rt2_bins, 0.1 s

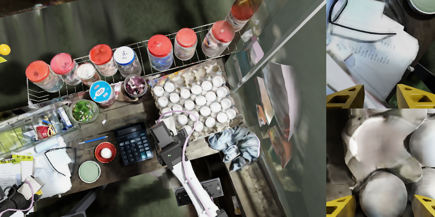R 278 -265 152, 18 -18 -97, 12 -97 21, 52. L 209 320 167, 15 -22 -96, -82 -57 1, 30. Camera 350 -231 1235, 4 -1 -100, -24 -97 0

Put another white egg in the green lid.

0 128 127 128 127 127 128 128 128 128 128 128 128 128 173
